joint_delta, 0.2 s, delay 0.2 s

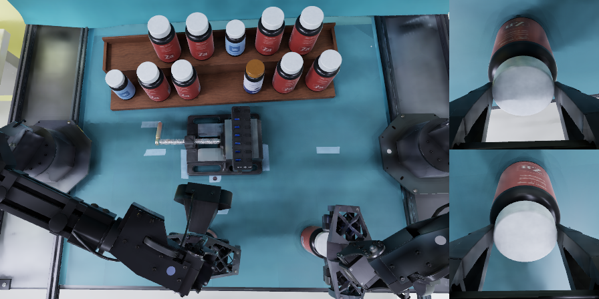R joints 36 3 21 -1 66 -139, -205 -187 117, 0 0 -100, -100 9 0, 49. L joints -27 21 -5 -1 74 -109, -210 70 113, 0 2 -100, -15 -99 -2, 48. Camera -133 4 676, 22 3 -97, -1 -100 -3

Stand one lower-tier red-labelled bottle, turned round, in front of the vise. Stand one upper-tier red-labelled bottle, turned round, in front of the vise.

R495507498499503500487 L500498507507494495487
